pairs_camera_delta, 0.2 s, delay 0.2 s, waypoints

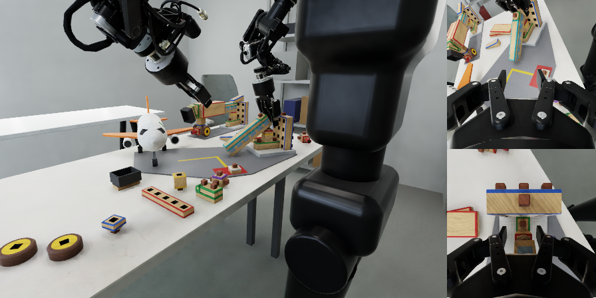R 183 -100 935, 29 88 37, 31 28 -91, 50. L -57 -126 620, 41 33 85, 65 55 -53, 50. Camera 296, 0 -96 -29

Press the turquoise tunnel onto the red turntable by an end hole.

R: position x=-10 y=-48 z=-15 rotation rx=-0.1 ry=+0.1 rz=-0.4 grip=-39 | L: position x=+0 y=+0 z=+0 rotation rx=+0.5 ry=-0.1 rz=+0.6 grip=+2
